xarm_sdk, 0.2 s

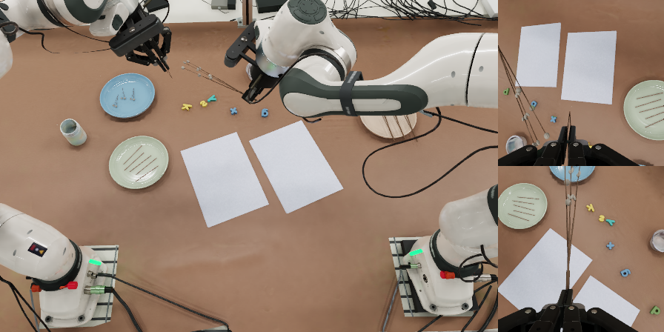R 365 4 348, 19 29 -94, 83 -55 0, 3. L 441 228 385, -12 -33 -94, -42 87 -26, 6. Camera -238 22 1154, 44 -1 -90, -3 -100 -1
right.set_servo_cartesian([364.6, 4.1, 347.8, -179.9, -20.1, 56.4])
right.set_gripper_position(30)
left.set_servo_cartesian([441.3, 227.6, 385.4, -164.5, -14.0, -158.4])
left.set_gripper_position(61)

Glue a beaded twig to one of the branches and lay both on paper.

right.set_servo_cartesian([364.7, 4.2, 347.9, -180.0, -20.1, 56.4])
right.set_gripper_position(0)
left.set_servo_cartesian([440.9, 133.8, 397.7, -159.9, -21.7, -175.3])
left.set_gripper_position(5)
